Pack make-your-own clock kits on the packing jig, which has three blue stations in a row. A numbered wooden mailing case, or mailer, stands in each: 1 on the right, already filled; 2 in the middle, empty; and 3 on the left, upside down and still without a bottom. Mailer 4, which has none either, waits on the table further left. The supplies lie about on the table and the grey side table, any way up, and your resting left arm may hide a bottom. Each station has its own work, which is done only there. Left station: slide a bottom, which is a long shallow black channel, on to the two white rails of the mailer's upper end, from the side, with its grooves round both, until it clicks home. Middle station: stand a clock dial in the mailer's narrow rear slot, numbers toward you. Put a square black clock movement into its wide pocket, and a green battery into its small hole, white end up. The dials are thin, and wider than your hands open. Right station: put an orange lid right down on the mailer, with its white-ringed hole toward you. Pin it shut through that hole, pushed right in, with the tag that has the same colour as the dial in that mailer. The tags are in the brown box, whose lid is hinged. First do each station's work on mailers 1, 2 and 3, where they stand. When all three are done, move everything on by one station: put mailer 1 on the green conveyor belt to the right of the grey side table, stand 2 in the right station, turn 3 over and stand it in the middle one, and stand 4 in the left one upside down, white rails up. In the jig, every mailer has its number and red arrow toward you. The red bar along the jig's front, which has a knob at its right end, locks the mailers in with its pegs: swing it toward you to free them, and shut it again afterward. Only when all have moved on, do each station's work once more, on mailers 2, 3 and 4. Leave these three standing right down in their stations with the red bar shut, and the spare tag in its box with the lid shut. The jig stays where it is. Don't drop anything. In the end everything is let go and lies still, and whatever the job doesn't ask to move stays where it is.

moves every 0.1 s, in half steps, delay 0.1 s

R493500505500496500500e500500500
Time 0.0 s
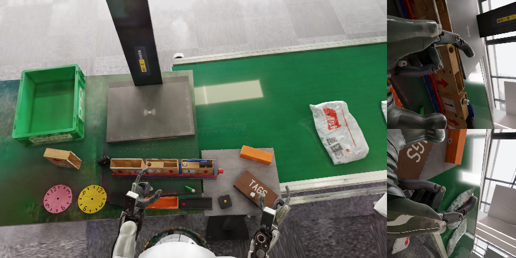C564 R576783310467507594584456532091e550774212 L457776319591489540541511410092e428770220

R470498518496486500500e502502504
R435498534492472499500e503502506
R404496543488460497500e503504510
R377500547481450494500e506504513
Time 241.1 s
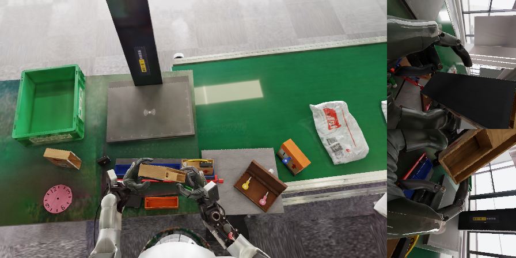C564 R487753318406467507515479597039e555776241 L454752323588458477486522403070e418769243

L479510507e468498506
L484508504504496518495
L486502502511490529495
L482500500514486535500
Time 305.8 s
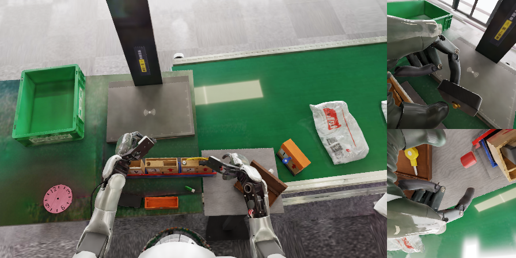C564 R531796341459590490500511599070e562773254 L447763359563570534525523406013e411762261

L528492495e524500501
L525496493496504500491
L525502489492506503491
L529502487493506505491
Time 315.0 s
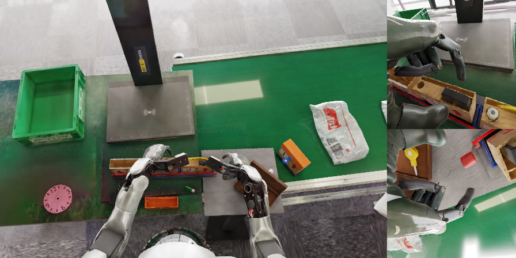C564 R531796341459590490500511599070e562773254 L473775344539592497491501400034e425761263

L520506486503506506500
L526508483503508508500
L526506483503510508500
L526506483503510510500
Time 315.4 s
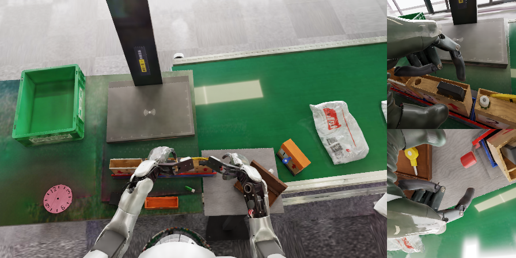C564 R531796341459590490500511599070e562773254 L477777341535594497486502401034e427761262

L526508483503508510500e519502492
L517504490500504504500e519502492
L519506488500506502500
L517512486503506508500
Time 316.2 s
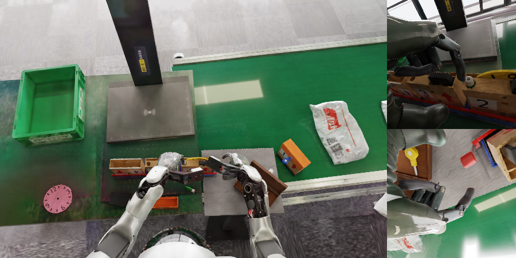C564 R531796341459590490500511599070e562773254 L484781335522597498476504403034e429762260

L520514486503508508500
L520516484505508509500
L520516484505510509500
L520518482503510510500
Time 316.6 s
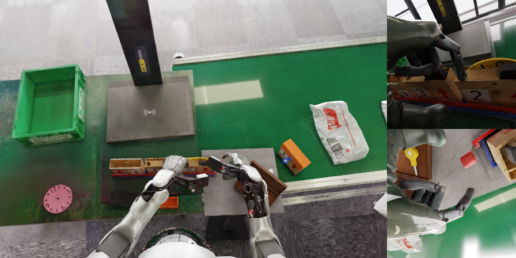C564 R531796341459590490500511599070e562773254 L488784332516599500470505405034e430762260

L516518484505508511500e511502491
L513512490503506508500e511502491
L517512486503506506500
L515516486505508509500
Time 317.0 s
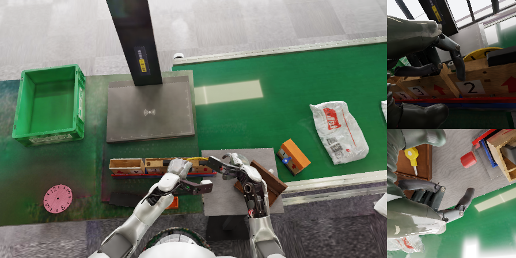C564 R531796341459590490500511599070e562773254 L491787330509600503465506406034e431762259

L516520482505510511500
L514522484505508511500
L513518486505508509500
L513520486505508511500
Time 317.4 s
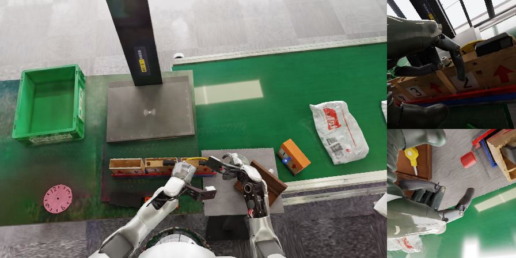C564 R531796341459590490500511599070e562773254 L494791327502600506459506409034e432762258

L511522487508510513500
L513522486508510513500
L511522487508510513500
L507514491505506507500
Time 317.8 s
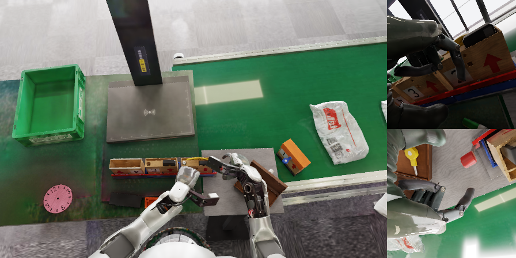C564 R531796341459590490500511599070e562773254 L496796324493599511452507412034e432762258

L507516493505506507500
L505522491507508511500
L507524489508510513500
L507520491508510513500
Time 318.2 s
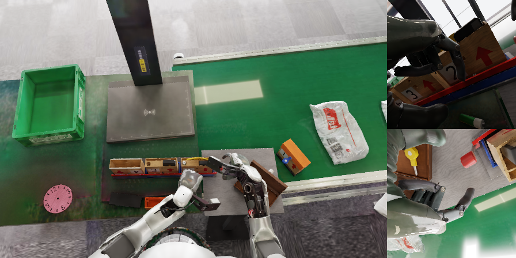C564 R531796341459590490500511599070e562773254 L497800322487598516447507415034e432762258

L504512496505506507500
L504510498505506507500
L502514498507506509500
L502516496507506509500
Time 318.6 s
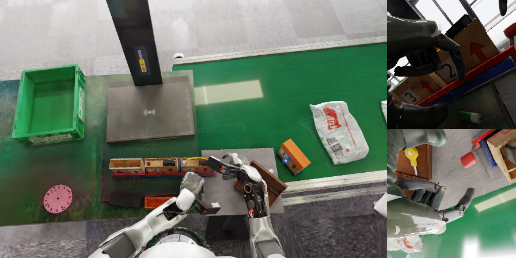C564 R531796341459590490500511599070e562773254 L498803321481596521443507418034e432762259

L504514496507506507500e494494515
L504512498505506507500e494492517
L498510502507506509500
L498504502505504506500
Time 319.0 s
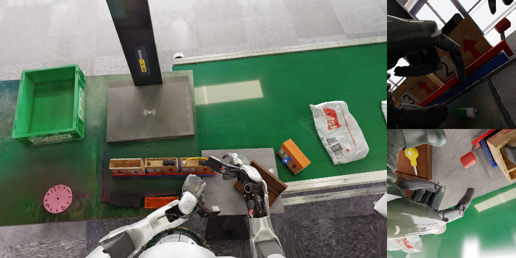C564 R531796341459590490500511599070e562773254 L498806320477594526439507421034e432761260

L500506500
L498508502502502504500
L500510502505504506500
L502506502504504504500
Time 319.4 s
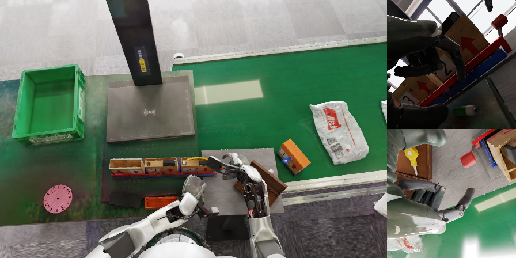C564 R531796341459590490500511599070e562773254 L498808320474592529437507423034e432761261

L502506502502504504500
L502506502502504504500
L502506502504502504500
L502506500504502504500
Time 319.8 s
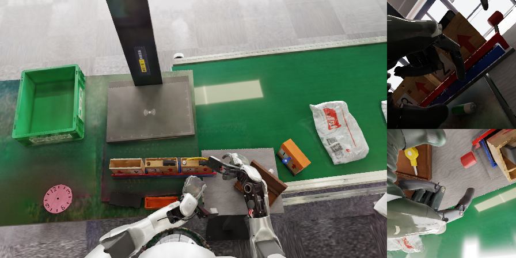C564 R531796341459590490500511599070e562773254 L497810321472591532435506424034e432760261

L502508500502504504500
L502508500502504504500
L504504502502502504500
L504500502
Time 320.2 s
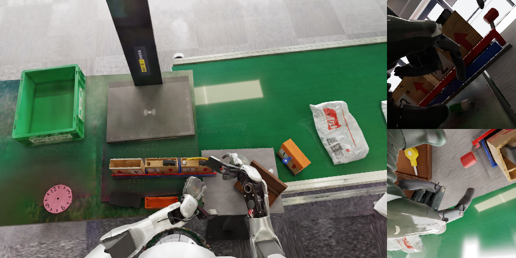C564 R531796341459590490500511599070e562773254 L497812321470589534433506426034e433760261

L504498502
L504498500
L504496500
L504496500
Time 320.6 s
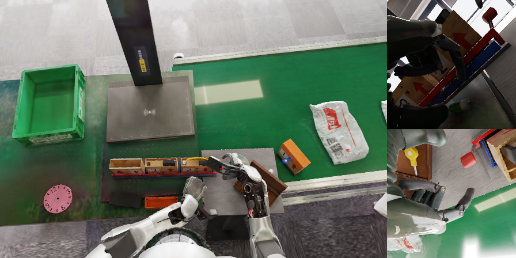C564 R531796341459590490500511599070e562773254 L497812321470589534433506426034e433760261

L504496500
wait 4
Le491486525
Le484470550
L493498509e486468550
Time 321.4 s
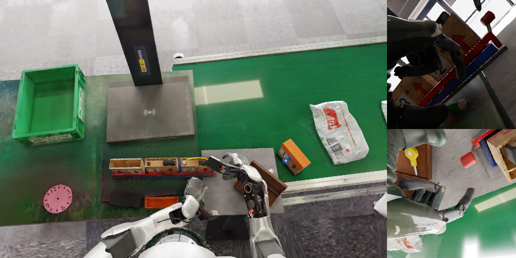C564 R531796341459590490500511599070e562773254 L499812320471590533433506426034e433759263

L491500509
L489498511506498503500
L489498509
L493500507
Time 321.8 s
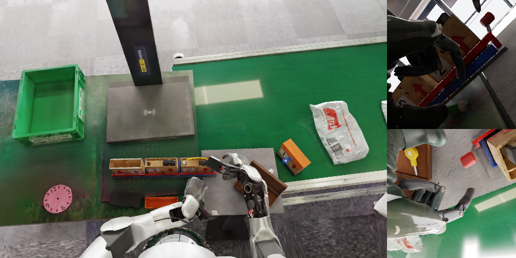C564 R531796341459590490500511599070e562773254 L498812320470589534433506426034e432756268

L496498504
hold
hold
hold
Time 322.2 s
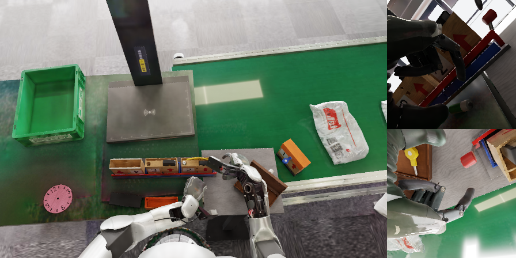C564 R531796341459590490500511599070e562773254 L498812321469589535433506426034e431755269

hold
hold
L498508502
L496514504
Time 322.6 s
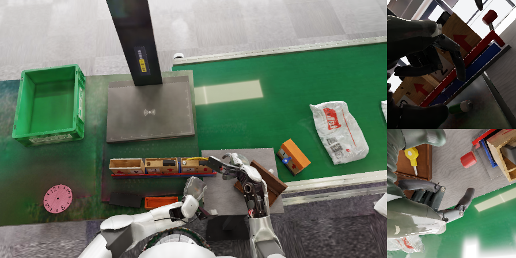C564 R531796341459590490500511599070e562773254 L498812321470589535433506426034e431755269

L496516504498502500500
L502512502e508512481
L500510502e509516475
L500516496
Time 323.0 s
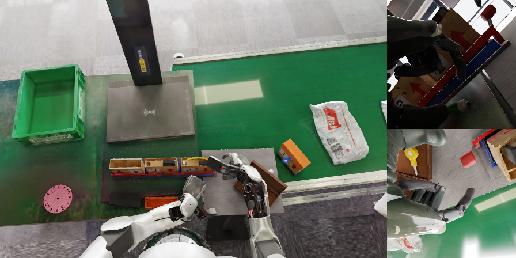C564 R531796341459590490500511599070e562773254 L497814322470588536432507427034e432756268

L500514498
L502508500
L502506500
L502508500e510512479
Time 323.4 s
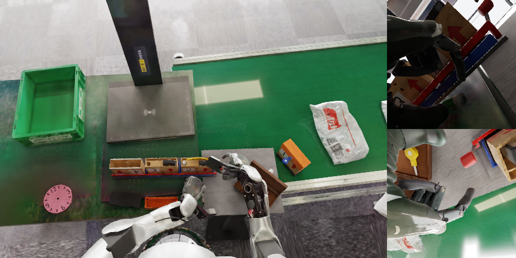C564 R531796341459590490500511599070e562773254 L496816323470589535433506426034e433757265

L502510500e511512477
L501516494
L500512498
L502508500
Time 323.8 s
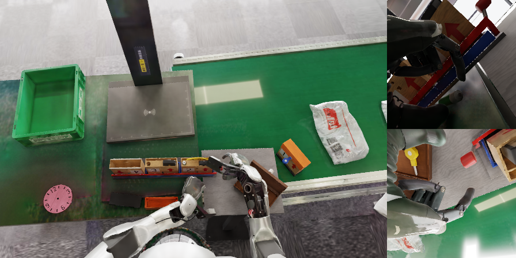C564 R531796341459590490500511599070e562773254 L496818323470589535433506426034e435759263

L502504498500500498483
L504500498500500498483
L502500498500500500491
hold
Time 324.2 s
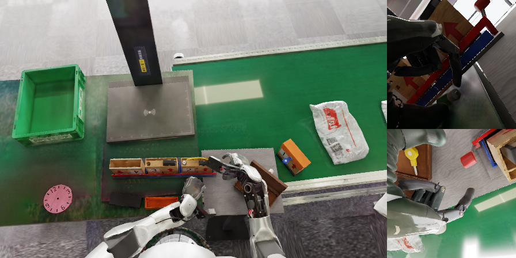C564 R531796341459590490500511599070e562773254 L496819323471589535432507427020e436759263

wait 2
L500504500
L500508500
L502508500
L502504500500500500482
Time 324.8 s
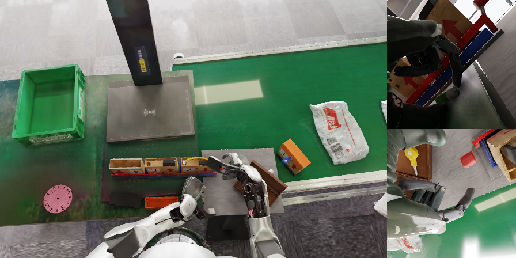C564 R531796341459590490500511599070e562773254 L496820323470589535433507426020e436758263

L500502498498500500482
L502500498498502500491
L502500500500502500492
L500500500500500500492
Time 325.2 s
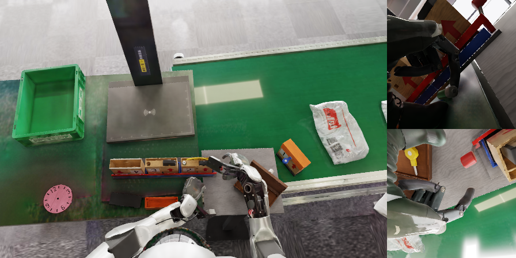C564 R531796341459590490500511599070e562773254 L496820323470589535432506427012e436758263

hold
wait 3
L498488500502500498492
L498476500503498494492
L496472500505498493492
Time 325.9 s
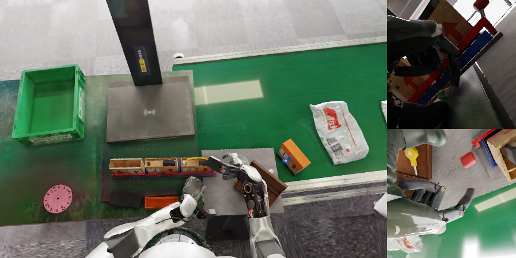C564 R531796341459590490500511599070e562773254 L496817323472589536433508426012e435759263

L496472500503498494492
L496472500503498494492
L496480500504498496492
L494482501505496491492
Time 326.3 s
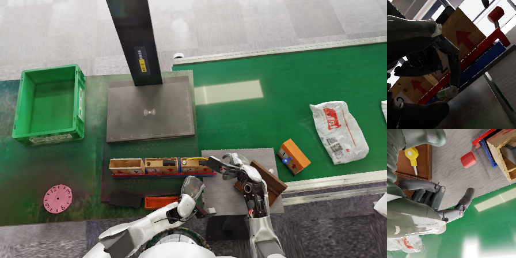C564 R531796341459590490500511599070e562773254 L496812323475589538434513426012e430760262

L492476501506494485492
L488474499508494483492
L488474499508494483492
L490486501505496489492
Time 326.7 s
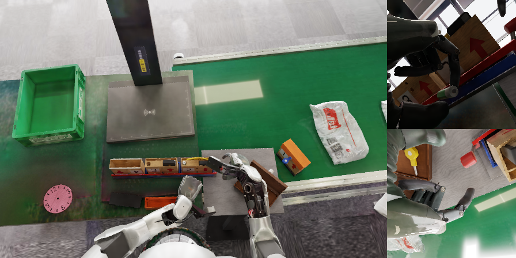C564 R531796341459590490500511599070e562773254 L495807323482589541438523425012e426762261

L490484501505496489492
L488478501507496487492
L486474502506494485492
L484476502504494485492e481512478
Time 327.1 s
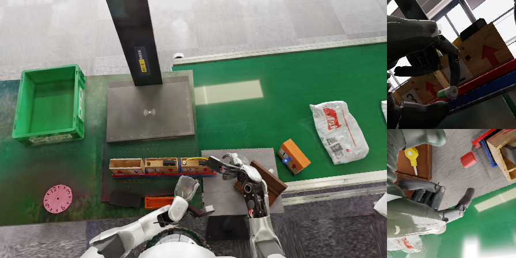C564 R531796341459590490500511599070e562773254 L493802323490589545443532424012e422764258

L486478502504496485492e485512478
L486480500502494486492
L484478502502494486492
L484476502502494486492
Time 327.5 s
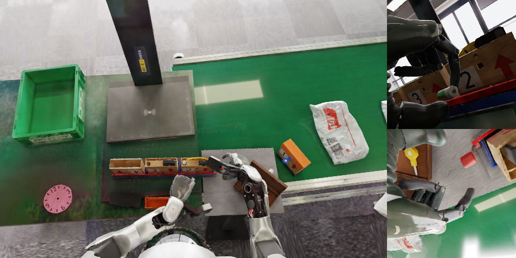C564 R531796341459590490500511599070e562773254 L490798323497588547449538423012e419765255

L482476502504494485492
L484474504504494483492
L488486503501496490492
L488486503501496492492e498508480
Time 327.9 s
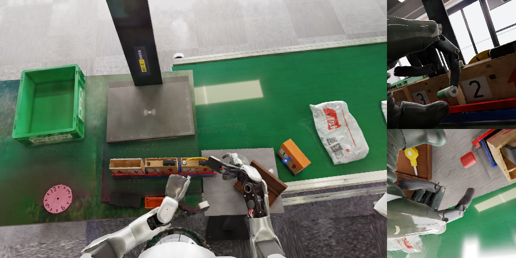C564 R531796341459590490500511599070e562773254 L488793324504587549456545422012e416766253

L484480504503496488492e497510474
L484478502500494484492
L482476504500494486492
L482476504502494486492
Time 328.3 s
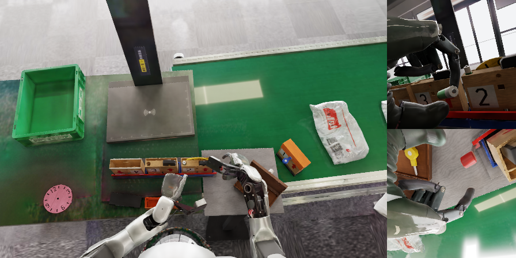C564 R531796341459590490500511599070e562773254 L485789324510586549462549422012e414768249

L486484504503496490492
L486486504501496490492
L483480506501494488492e503508477
L481478506500494486492e505508473
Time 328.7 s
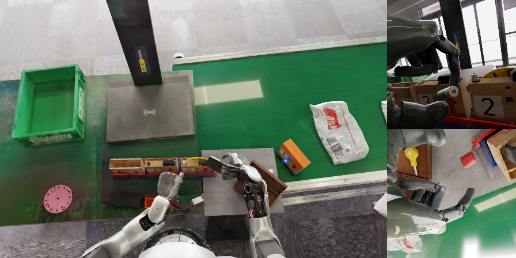C564 R531796341459590490500511599070e562773254 L482785325515585551469553421012e413768248

L484480504498494484492
L485476506500494484492
L489484505501496490492
L485486506501494492492
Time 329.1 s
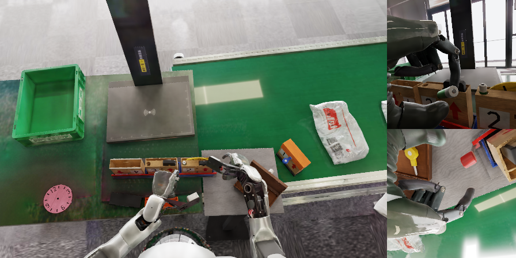C564 R531796341459590490500511599071e562773254 L479781327522583551478556420012e413769244

L483482508501494488492e508506481
L479480508500492484492e511506477
L481480506498492484492
L483478508498494484492
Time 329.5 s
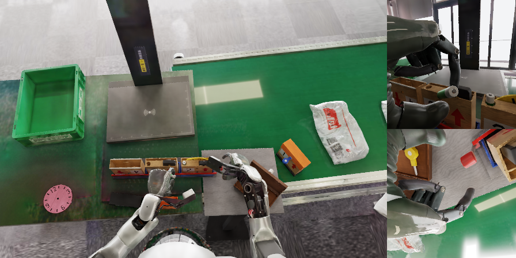C564 R531796341459590490500511599071e562773254 L475778328526581552486557419012e414770241

L481478510500494484492
L479480510500492484492
L477482511498492484492e516504482
L477482513498490484492e520504482
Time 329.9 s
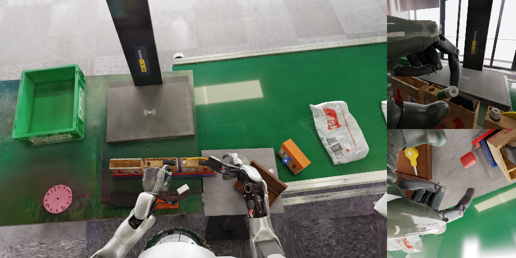C564 R531796341459590490500511599071e562773254 L471773330533578553496557418012e414770240

L483486510498492486492
L483486510500492486492
L479484512500490484492
L479486512498490482492
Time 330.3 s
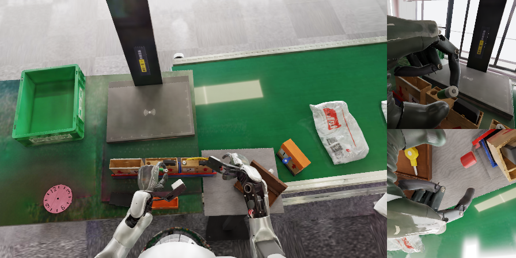C564 R531796341459590490500511599071e562773254 L467770333538574555508556418012e417771238

L478486515498490482492
L483490510499494488492e517500492
L483490510499492488492e519500494
L481492512496490484492
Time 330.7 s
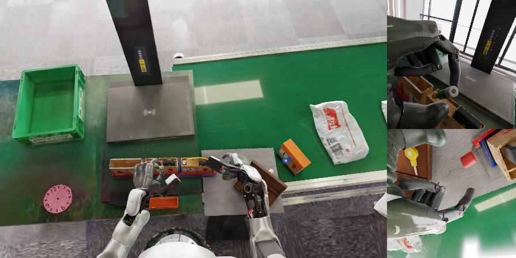C564 R531796341459590490500511599071e562773254 L464768335542572556517554418012e418771237

L476492517498488482492
L478492517498488482492
L478498517496488482492
L478500517496488480492
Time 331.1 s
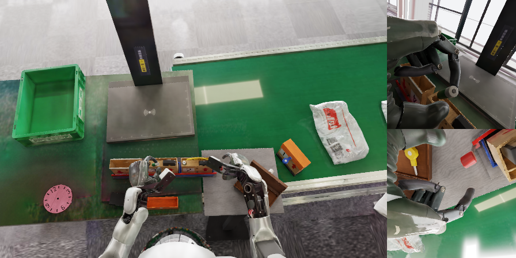C564 R531796341459590490500511599071e562773254 L459767338546567558529550418012e421771237

L476500517496486480492
L482500514496488486492
L483504514496488484492
L480508516496486480492
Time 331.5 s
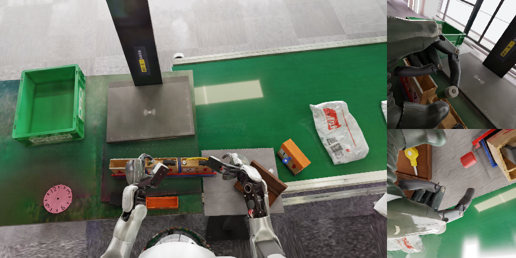C564 R531796341459590490500511599071e562773254 L455767341549563560542543420012e424770237

L478510517496484480492e505498507
L487506510498490486492e497500508
L491508507497492488492
L489512509496488486492
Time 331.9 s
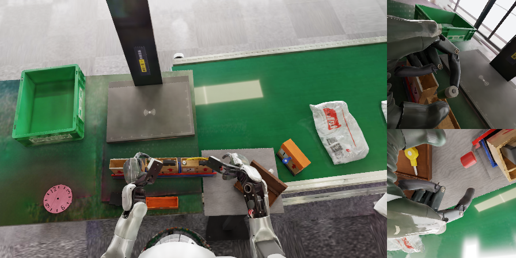C564 R531796341459590490500511599071e562773254 L452769343551559563553535423012e425770239

L487514512496486484492
L489512509496488486492
L491512507496488486492
L493512505496488486492e501498506
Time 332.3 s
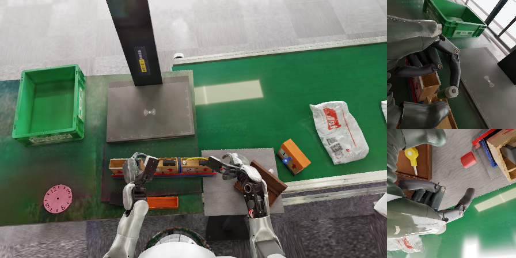C564 R531796341459590490500511599071e562773254 L449771345551555566563528427012e428769239

L494512505497490488492e499498506
L496510504497492492492
L496510504497492490492
L496508504497492490492
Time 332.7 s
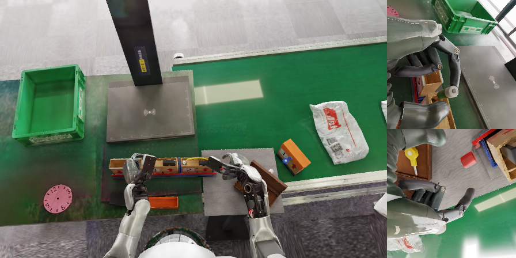C564 R531796341459590490500511599071e562773254 L448773346551553568570521431012e429769240

L496508502497494492492
L498508500497494494492
L498510500499494494492
L500512500499494494492
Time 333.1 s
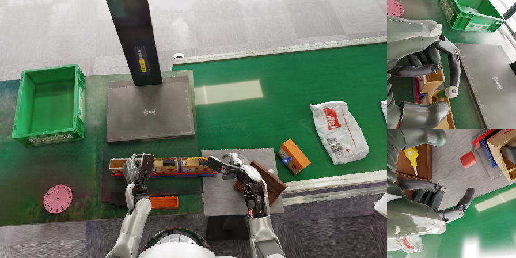C564 R531796341459590490500511599071e562773254 L447775346551551569573516434012e431769240

L500512500497494492492
L500512500497494492492
Re500500500 L498508500498496496492e494500505
L500506502498496496492
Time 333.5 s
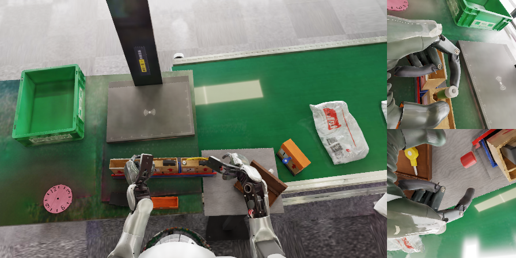C564 R531796341459590490500511599071e562773254 L447777346551550570577512437012e433768240

L498508502500494496492
Re500500500 L500506500e500500504
L500504500
hold
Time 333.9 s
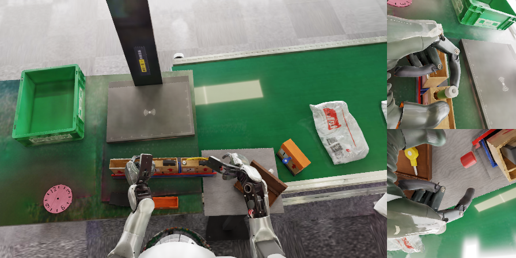C564 R531796341459590490500511599071e562773254 L447778346550549572579510439012e432768241

hold
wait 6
L500502500500498498492
L500506498
L502508498
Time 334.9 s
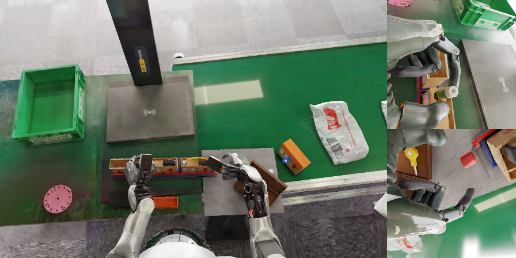C564 R531796341459590490500511599071e562773254 L447778346549549572579510439012e432768241

L500510498
L500512500
L500512500
L500510500
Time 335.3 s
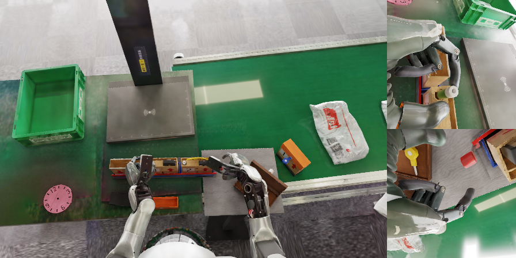C564 R531796341459590490500511599071e562773254 L447781346549549572579509439012e432768241

L500508500
L500510498
L500510498
L500512498
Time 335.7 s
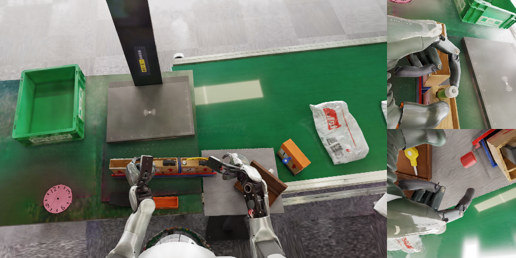C564 R531796341459590490500511599071e562773254 L447782346549549572579510439012e432768241

L500508500
hold
hold
hold
